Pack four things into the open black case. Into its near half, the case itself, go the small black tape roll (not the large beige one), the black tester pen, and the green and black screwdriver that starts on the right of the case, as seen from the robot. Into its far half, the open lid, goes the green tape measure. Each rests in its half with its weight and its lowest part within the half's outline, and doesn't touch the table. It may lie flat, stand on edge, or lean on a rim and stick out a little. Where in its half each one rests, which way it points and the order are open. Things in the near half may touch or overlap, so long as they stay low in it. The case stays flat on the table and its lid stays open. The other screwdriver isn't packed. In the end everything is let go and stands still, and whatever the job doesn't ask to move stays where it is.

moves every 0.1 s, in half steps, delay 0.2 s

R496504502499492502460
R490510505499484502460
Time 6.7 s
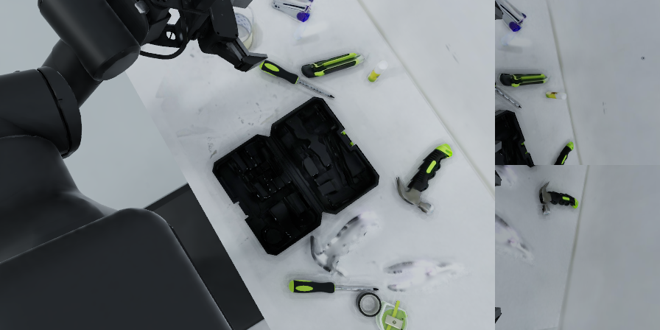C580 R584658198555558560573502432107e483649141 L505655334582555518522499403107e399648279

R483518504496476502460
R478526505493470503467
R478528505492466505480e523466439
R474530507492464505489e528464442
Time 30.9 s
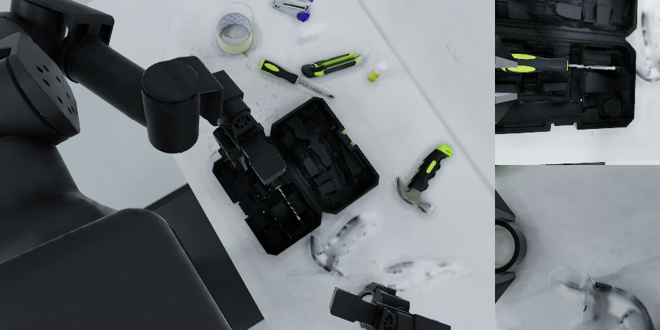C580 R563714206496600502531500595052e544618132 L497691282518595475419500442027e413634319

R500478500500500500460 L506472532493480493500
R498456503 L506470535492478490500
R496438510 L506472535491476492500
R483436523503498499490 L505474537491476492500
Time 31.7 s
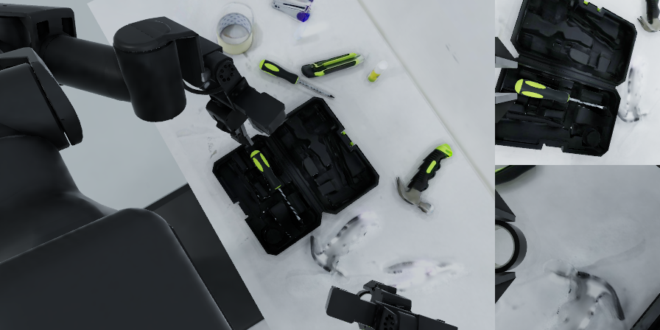C580 R557700210495600501529500596052e545615130 L499680294535589471437499422027e402635311

R450494544502492501490 L505478537493476488500
R450496541502492501490 L505478537495478490500
R451496540502494501490 L505478537495478490500
R450498541502494501490 L505478537493476488500
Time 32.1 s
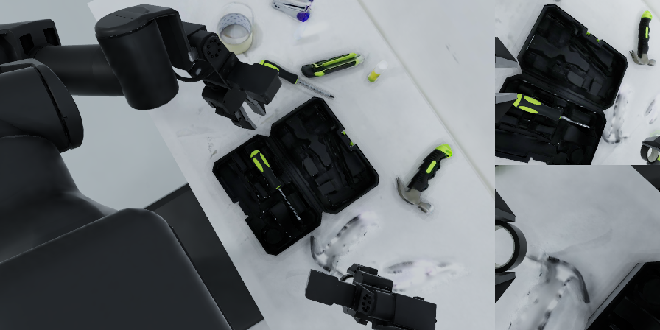C580 R548698218495600501525500597052e545620135 L500676301546585473450499413027e398638304

R450500541500494500490e489540536 L505480537494476487500
R447498542500494500490e488540537 L505480537496476488500
R447498542501494503490 L505480534496478488500
R450498541501494503490 L506478535496478488500
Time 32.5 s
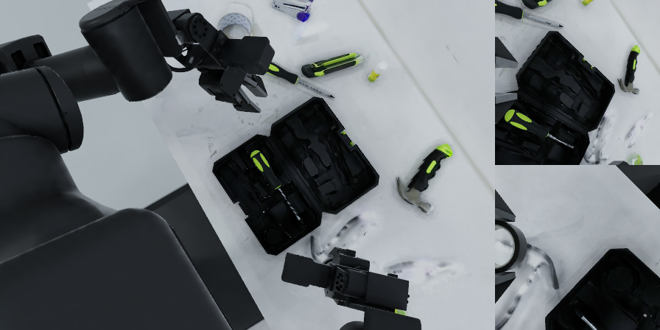C580 R539698226496600501521500598052e544627141 L501671308556579478464499407027e396641296

R453498541500494500490 L505478537496476488500
R453500541500494500490 L505478537499476487500
R451500540500494500490 L506478535499478487500
R454502539500494500490 L505478537499478487500
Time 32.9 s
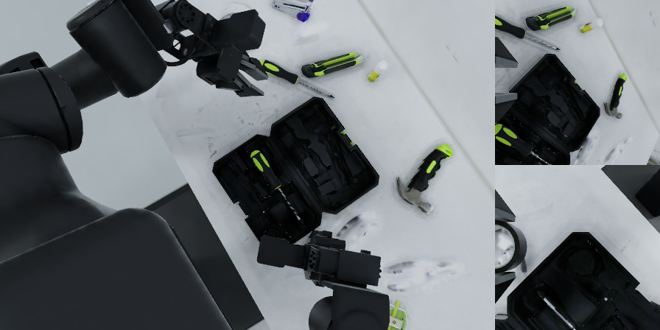C580 R529698234495600501517500599052e542633150 L502667315566574485479499402027e398645288

R453502541502494501490e501514550 L507478538499476487500
R454510539500494500490e501512550 L505478537499476487500
R457516537500494500490 L505476537500478486500
R474512522 L504486524501486491500
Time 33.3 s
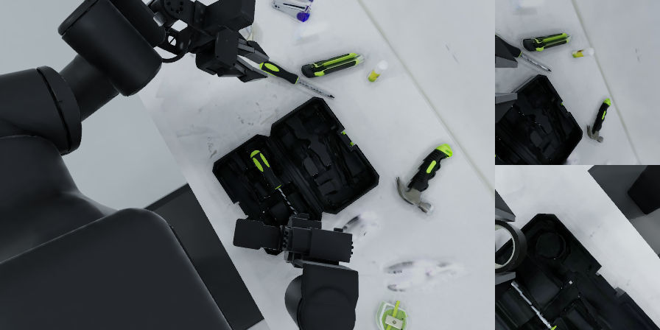C580 R519699242495600501513499599052e541638159 L503663322573568496495499400027e401648281

R484520514 L504488519500488493500
R487528513498498499490 L505486522500486493500
R481528511e501502524 L504486524501486491500
R490524508e505496518 L502486523501486491500
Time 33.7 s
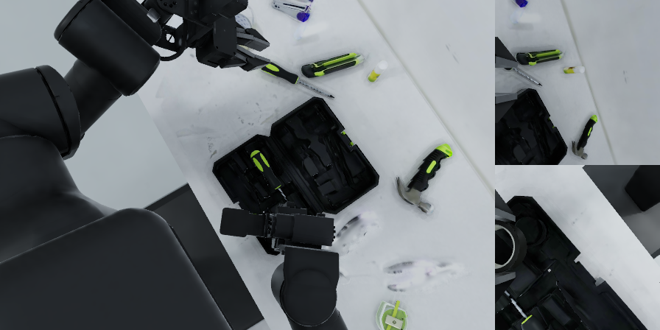C580 R514702247495600501511499599052e539640165 L504660327578563504506499400027e404651276

R498520503 L503488521500486493500
R500518500 L503488518502488494500e503502499
R499514502 L503490514502492494500e496498502
R498508499 L498496511
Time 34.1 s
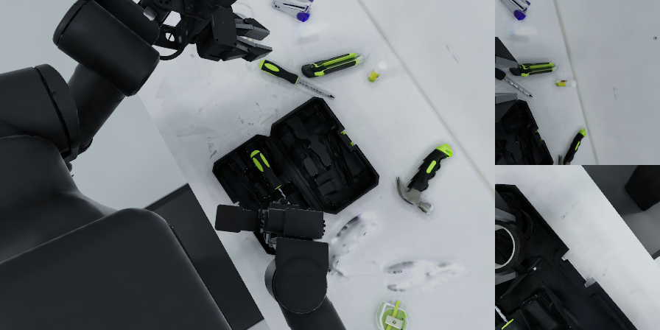C580 R512707249495600501510500600052e539640168 L505658331580558511515499401027e407652273

R498506499 L499496509501496498500
R498506499 L501496510499494497500
R498508499e508494503 L502494511499492497500
R498508499e510494504 L502494511500492496500
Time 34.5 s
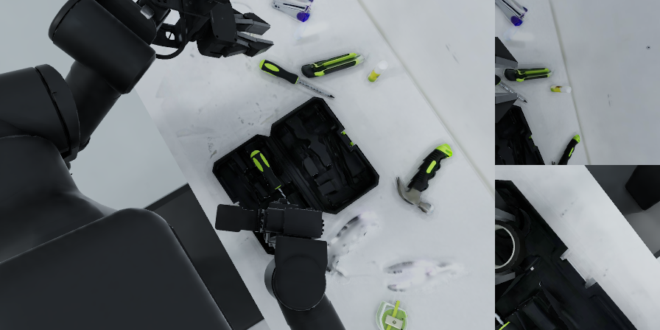C580 R512709249495600501510500600052e539641168 L505656333581557514518499402027e407652273

R504506500 L502494508500494496500e493498503
L500498504e489496510
L495500504
hold
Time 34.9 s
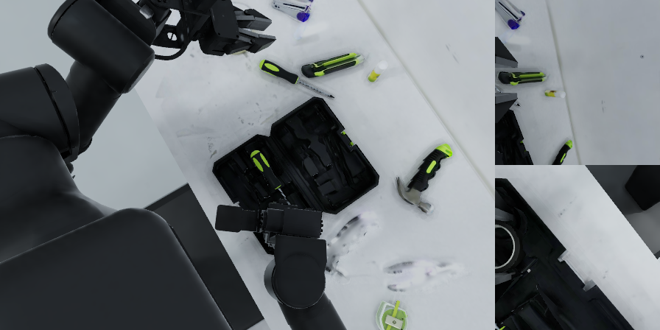C580 R512710248495600500510500600052e540640169 L505655334582554518522498402027e408653272

hold
hold
R500498500502500501514
R500498500502500501512
R501488498500500500510
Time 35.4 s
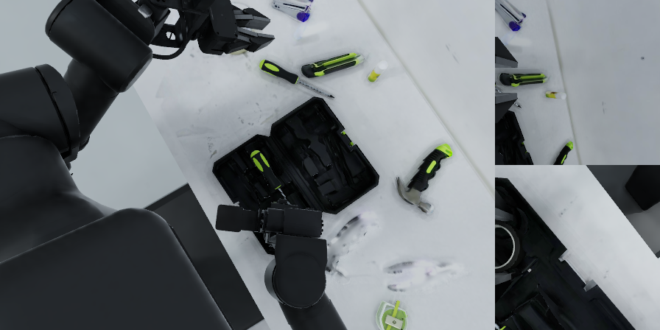C580 R512710249495600501510500600052e540640169 L505655334582554518523499403027e407652273

R500478500
R506460499501502498500
R509446496502506501500
R523442486502516504500
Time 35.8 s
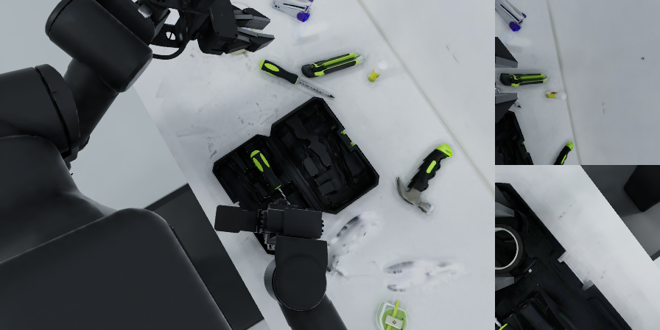C580 R512707248495600500510500600062e540639168 L505655334582554518523499403027e407652273

R535446475502526504500e523474467
R541464465502530504500e521474456
R544478464502530504500
R544492461501534506500
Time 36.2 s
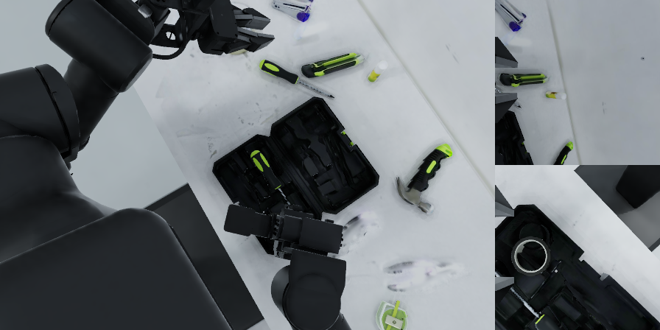C580 R516697244492600502523500597062e543636163 L505655334582554518523499403027e407652273

R544496461504534505500
R543500459504534505500
R543502459503534507500
R542504460503534507500
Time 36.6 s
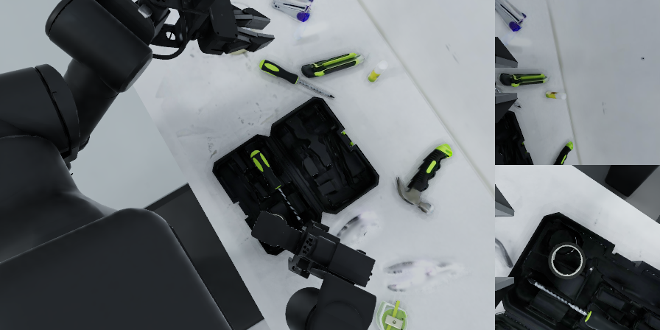C580 R526696237490599506545499589062e544633153 L505655334582554518523499403027e407652273

R545502460504536505500
R546502458505536503500
R546502458505534503500
R543502459504534505500
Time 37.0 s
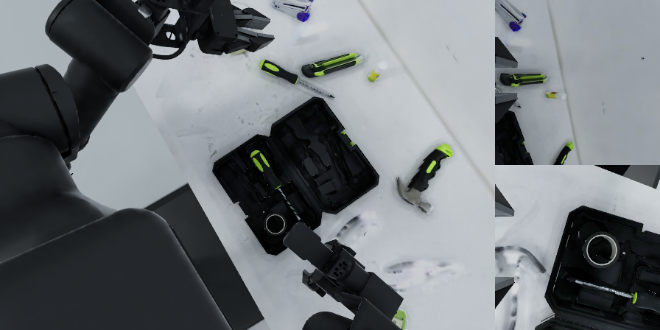C580 R535696229488599511566500575062e541631143 L505655334582554518523499403027e407652273

R545502460502534504500
R546502458503534502500
R546502458506534502500
R546504458505536503500
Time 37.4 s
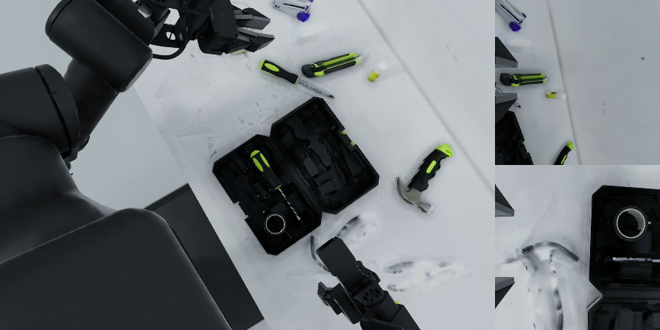C580 R543697221488598517582500557062e537628134 L505655334582554518523499403027e407652273

R546504458505536503500
R549504457504534500500
R549504453504534500500
R546504454504536500500
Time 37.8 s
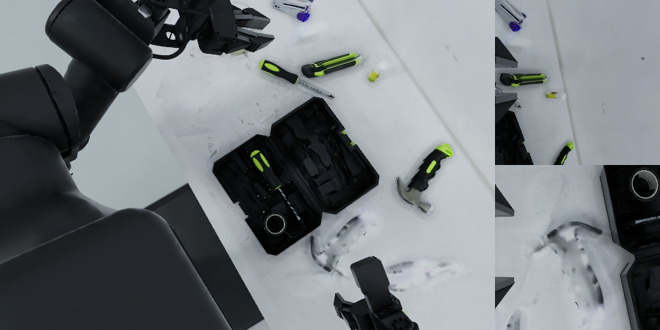C580 R552697213491597524593500536062e531627127 L505655334582554518523499403027e407652273

R546504454504536500500
R546504458506534502500
R546504458504534500500
R529504473503522499500
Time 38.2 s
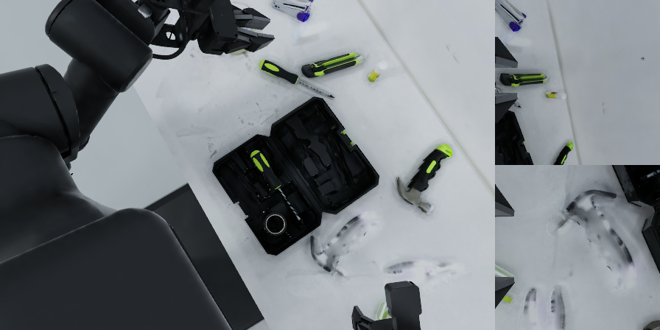C580 R562698205497596529599499512062e525627122 L505655334582554518523499403027e407652273

R521504478503518499500
R524502477503518499500
R525502476502518501500
R519502481503514499500
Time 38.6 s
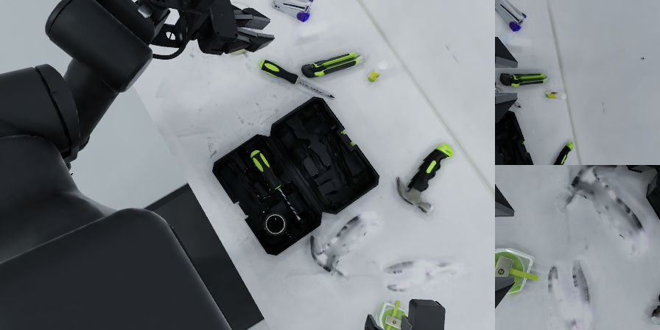C580 R568699200502595532600499496062e520629120 L505655334582554518523499403027e407652273

R512500489503508499500
R508502491502506501500
R511500490500508500500
R509500489500508500500
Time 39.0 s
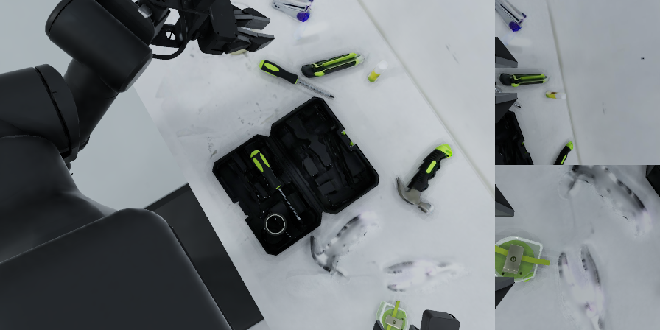C580 R571699197505594533599500487062e517630120 L505655334582554518523499403027e407652273

R508500491501508498500
R509502489501508498500
R508502491500506500500
R510500492500506500500
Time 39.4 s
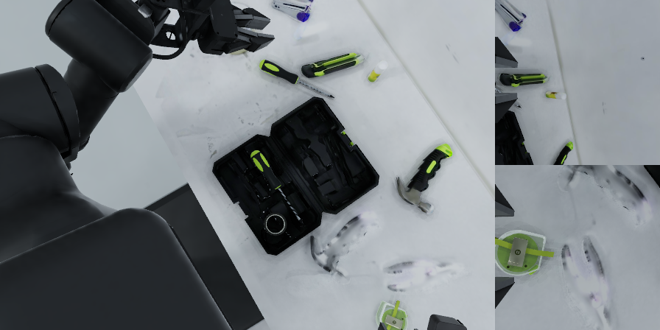C580 R573699195507594533598499482062e516631121 L505655334582554518523499403027e407652273

R508500495
R504498498
hold
hold
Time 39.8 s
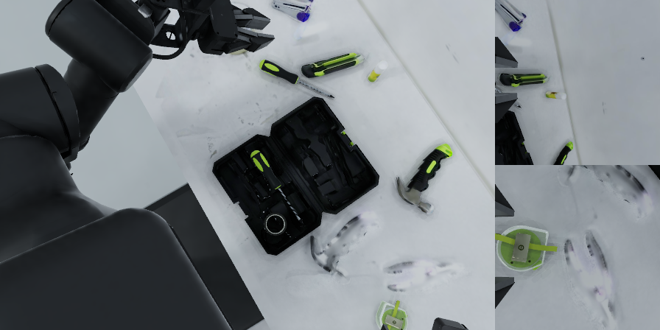C580 R574699194507594533598500479062e515632121 L505655334582554518523499403027e407652273

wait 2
R502508501500500500520
R502516504500500500520
R502530508500502500514
R504536512
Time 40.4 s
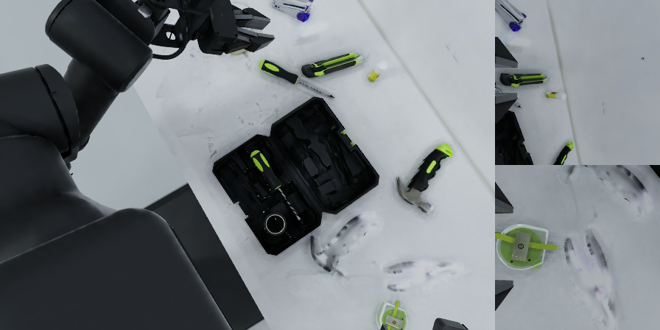C580 R574700194508594533598500479073e515632121 L505655334582554518523499403027e407652273

R501526510
R503522507
R505522508
R502524508
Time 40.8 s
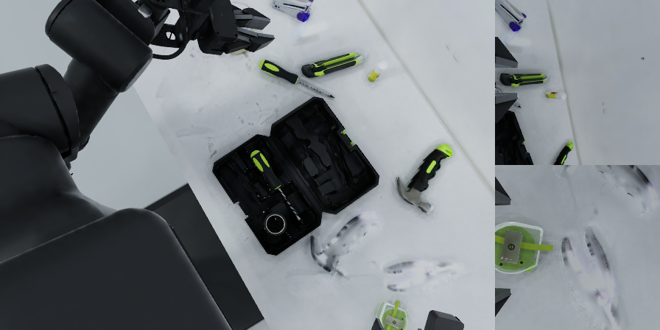C580 R575705196508594534598500478082e515634124 L505655334582554518523499403027e407652273

R501516506
R502514504
R502512504
R502512504
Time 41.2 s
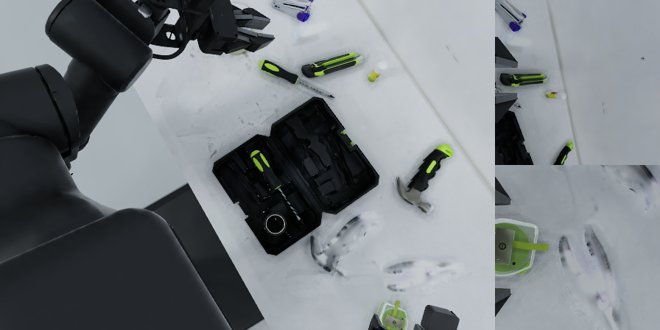C580 R575709197508594534598500478082e515636125 L505655334582554518523499403027e407652273

R502512504
R502512504
R501510503
R501508503
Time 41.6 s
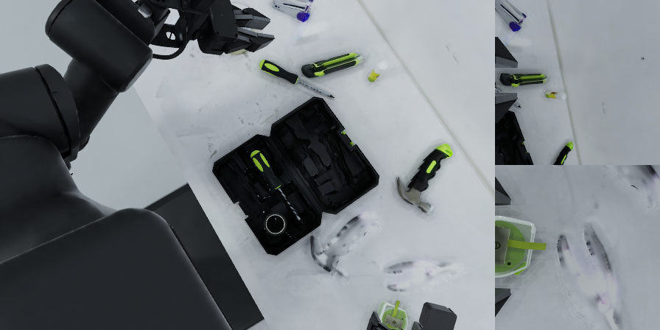C580 R575711198508594534598500478082e515637126 L505655334582554518523499403027e407652273

R502506501
hold
hold
hold
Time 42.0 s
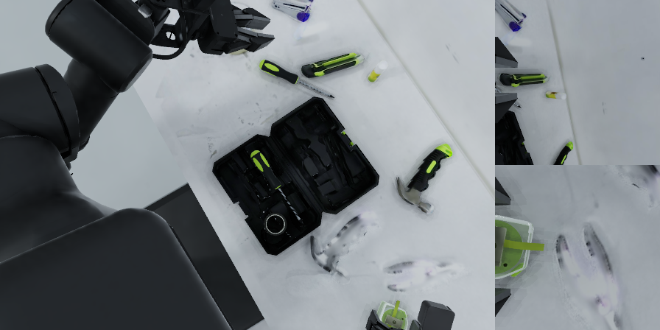C580 R575713198508594534598500478082e515637127 L505655334582554518523499403027e407652273

hold
R500500500500500500460
R500500500500500500460
R500500500500500500460
R500498500500500500460
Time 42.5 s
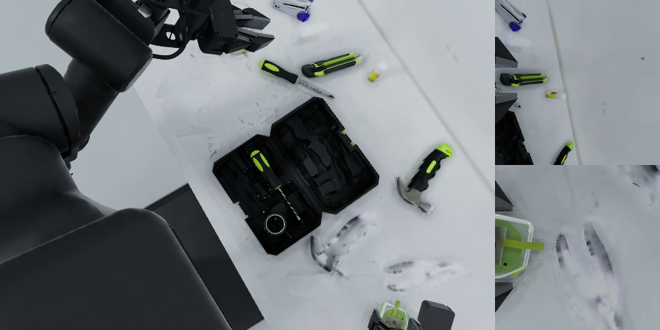C580 R575713198508594533598500478066e515637127 L505655334582554518523499403027e407652273

R500488500500500500460
R500478500500500500460
R500456504
R499442509
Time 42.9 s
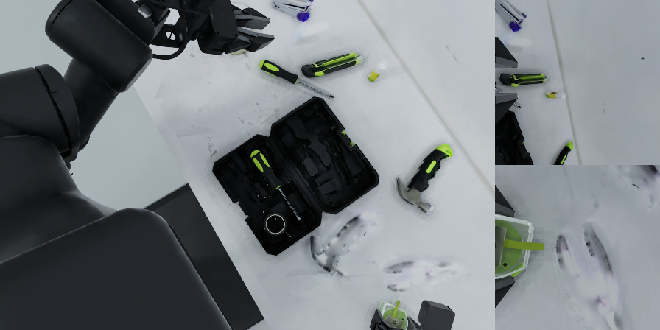C580 R575712198508594533598500478061e515637127 L505655334582554518523499403027e407652273

R492438528501494498490
R486442544501490498490
R482460555503486499490
R482474557501486498490
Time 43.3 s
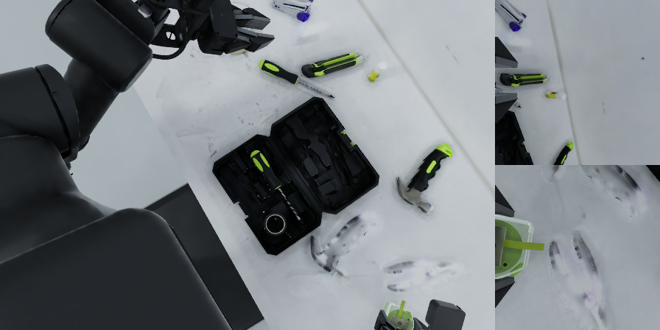C580 R574702201507594533598500480061e518636127 L505655334582554518523499403027e407652273

R478486557500486500490
R477490561500486500490
R477496561500486500490
R477496561503486499490
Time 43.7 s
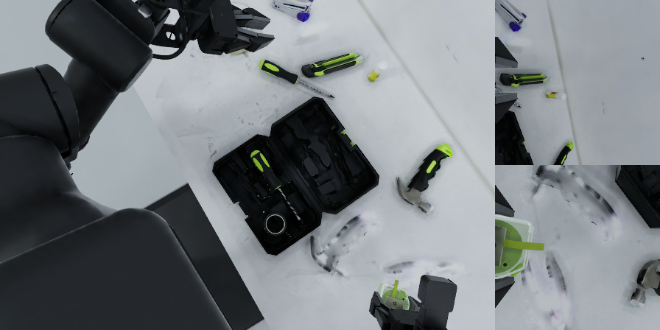C580 R570697212504594534599500489061e523636131 L505655334582554518523499403027e407652273

R477498559502488501490
R478498557500488500490
R478498560500486500490
R477498559500486500490
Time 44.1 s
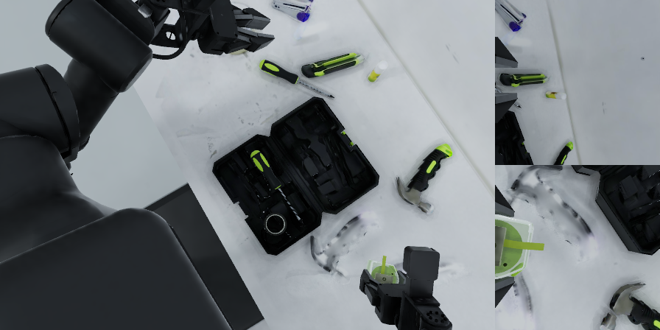C580 R565697224501594534600500498061e528638138 L505655334582554518523499403027e407652273

R480498558500488500490
R478498557500488500490
R478498557500486500490
R477498559500486500490
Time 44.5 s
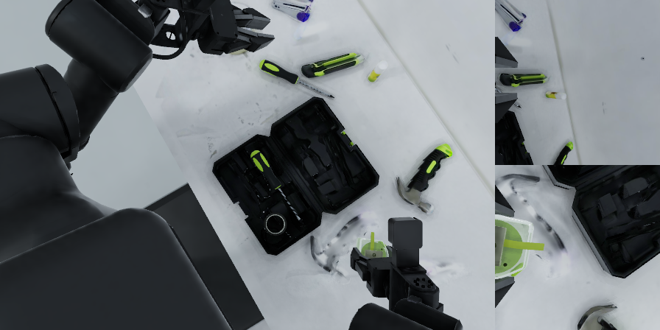C580 R560697236498594534600500507061e532640147 L505655334582554518523499403027e407652273

R480498558500488500490
R480498558500488500490
R480498558500488500490
R477498559500486500490
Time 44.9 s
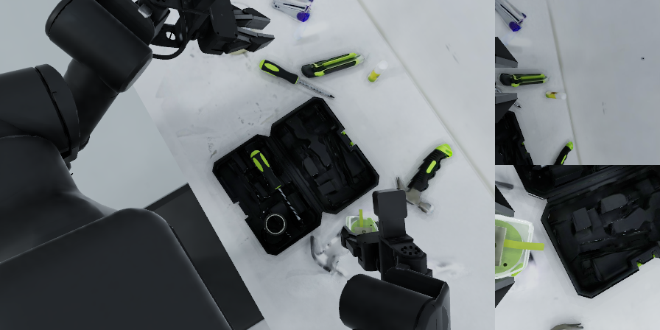C580 R556697247495594534599500516061e536641157 L505655334582554518523499403027e407652273

R477498559501486498490
R478498557501488498490
R478498557500488500490
R478498557500486500490
